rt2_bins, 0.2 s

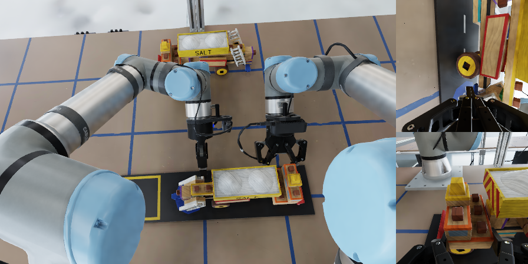R 368 -227 79, -85 0 -53, 0 100 0, 65. L 384 -6 50, -83 -2 -56, -56 -1 83, 0. Camera 197 -27 807, 40 4 -92, -3 -100 -6

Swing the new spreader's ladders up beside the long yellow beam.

0 128 128 128 128 128 128 185 122 130 124 128 129 128 254
